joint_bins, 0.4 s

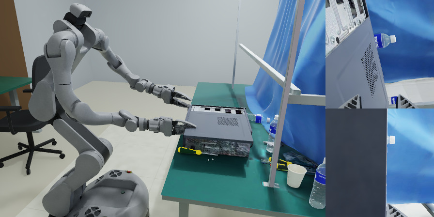R joints -44 -13 -57 -83 -57 -53 -25, 619 -54 152, 100 -3 0, 0 1 100, 12. L joints 62 61 32 -126 -126 -27 1, 578 148 225, 92 -34 -19, 12 -22 97, 39. Base. Camera 658 -1267 703, -16 93 -34, 99 17 0

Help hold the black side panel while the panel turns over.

129 120 123 107 120 117 152 18 144 101 130 128 115 117 103 83 128 128 128
